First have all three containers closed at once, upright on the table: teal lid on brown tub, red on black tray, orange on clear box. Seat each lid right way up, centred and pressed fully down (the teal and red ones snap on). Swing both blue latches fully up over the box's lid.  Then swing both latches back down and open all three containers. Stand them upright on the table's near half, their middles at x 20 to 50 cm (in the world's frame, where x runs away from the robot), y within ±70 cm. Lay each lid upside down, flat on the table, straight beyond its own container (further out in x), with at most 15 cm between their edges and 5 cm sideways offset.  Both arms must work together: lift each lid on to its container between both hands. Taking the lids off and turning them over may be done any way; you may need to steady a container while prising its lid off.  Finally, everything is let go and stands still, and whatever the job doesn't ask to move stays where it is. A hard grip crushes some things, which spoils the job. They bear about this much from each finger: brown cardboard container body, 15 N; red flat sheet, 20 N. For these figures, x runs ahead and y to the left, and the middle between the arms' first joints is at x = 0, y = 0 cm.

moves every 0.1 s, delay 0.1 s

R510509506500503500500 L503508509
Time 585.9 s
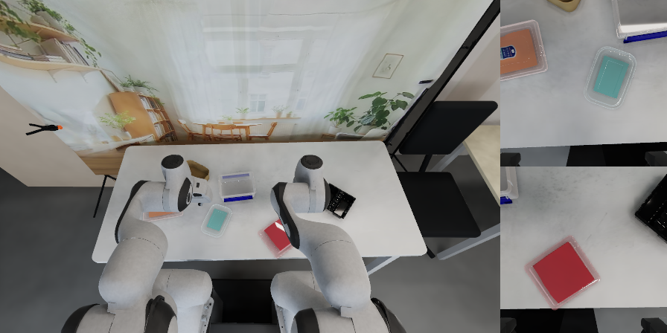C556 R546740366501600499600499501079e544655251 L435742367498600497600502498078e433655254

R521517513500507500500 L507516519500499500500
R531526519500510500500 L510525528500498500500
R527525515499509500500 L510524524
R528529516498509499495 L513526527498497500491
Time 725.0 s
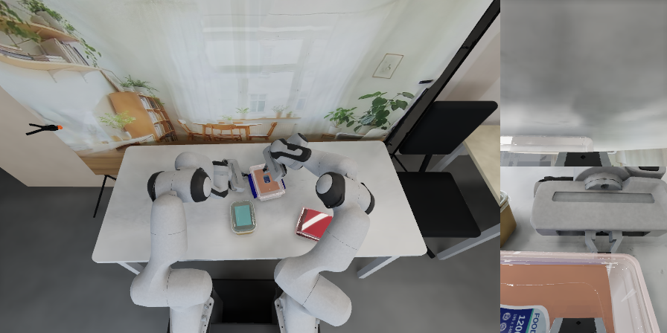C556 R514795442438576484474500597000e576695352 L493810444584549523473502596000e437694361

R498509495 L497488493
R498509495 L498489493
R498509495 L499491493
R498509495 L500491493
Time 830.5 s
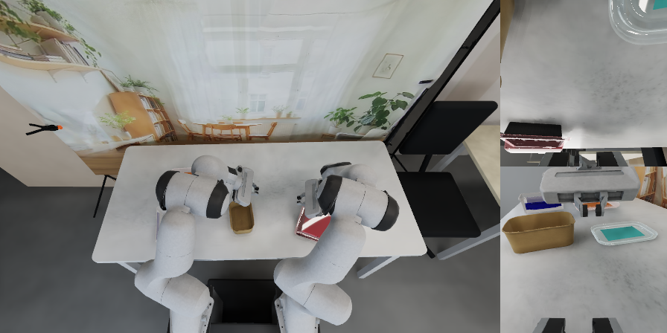C556 R555795398416553509514504599017e572668332 L507793410584554490511501599016e455672341

R535494463502504493506 L531502478501505505506
R535494463502503493500 L531502478501505505505
R535494463502503493505 L531502478500505505500
R535494463502503492505 L532502478500504505500
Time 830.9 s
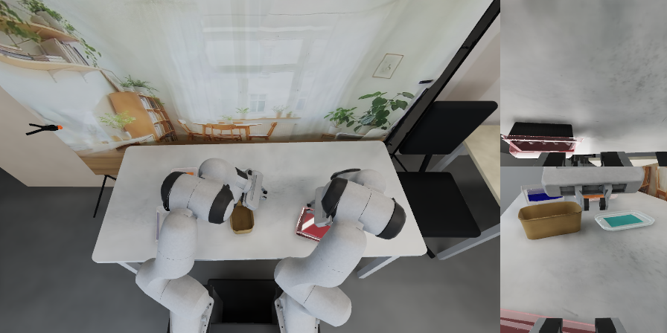C556 R567795386419557514520504598021e573664326 L519793403580558486517500598021e459670338

R534494464502503492505 L532502479500504505500
R534494464502503493506 L532502479501505506507
R534493464502504493506 L532502479501505506507
R534494464502504493500 L532502480501505505500
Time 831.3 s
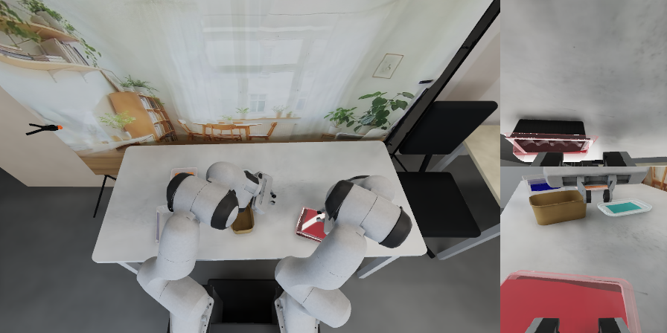C556 R578795376423562517524504597025e574661320 L529793396576562483522500597026e463670335

R534494464502504493506 L533503481501505505500
R533495465502503493506 L533503483501505505500
R530495468501502494505 L532504485501504505500
R522495476501501495500 L525504490500503504500
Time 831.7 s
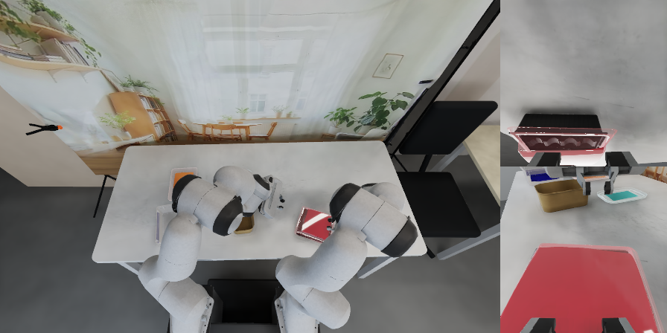C556 R589795365427565521530503595029e575660316 L538792389572566480528499596027e467669332

R517496480502501495505 L521506492500502503507
R514496483502501496505 L517507495500502503507
R513497484502500496500 L516508496500502502500
R512497486502500496500 L515509497
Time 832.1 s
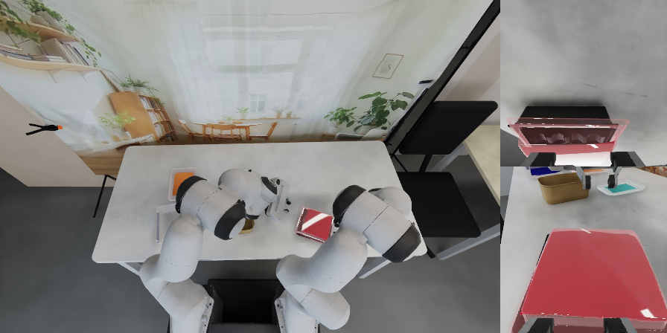C556 R595795359430567522532503595031e576659313 L544792386570568478531499595033e470669330

R510497488502500496500 L514510497500501502500
R508497490502500496500 L512511498
R507497490502500496500 L512512499499501502500
R507496490502499497500 L512512499499501502500
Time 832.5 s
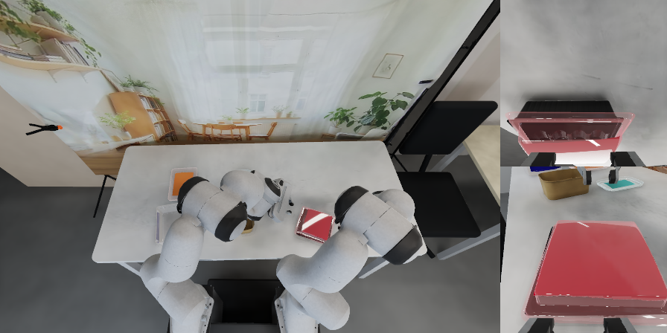C556 R598795356431569523534503594031e577659313 L547791384569569478532498595033e471669329

R508496490502499497500 L512512500499501502500
R507496492502499497500 L511512500
R505496494502499497500 L508512501
R502496496502499497500 L506512502
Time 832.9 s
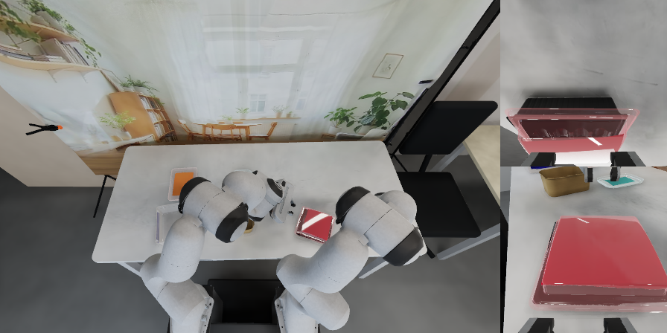C556 R600796354432569523535503594031e577659312 L549791383568569477533499594033e471670328

R501495498502499497500 L505512503
R501495498502499498500 L505512503
R501495498502499498500 L505512503
R501495498502499498500 L505512503
R501495498502499498500 L505511503
R501495498502499498500 L505510503
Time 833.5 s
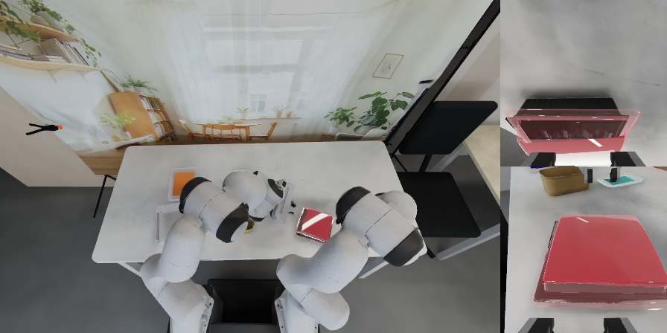C556 R600796354432569524535502594031e577659312 L550792382568570477533499594033e472670329

R500496498502499498500 L503507503
R499497498 L502504503
R498499499 L501502502
L500502502
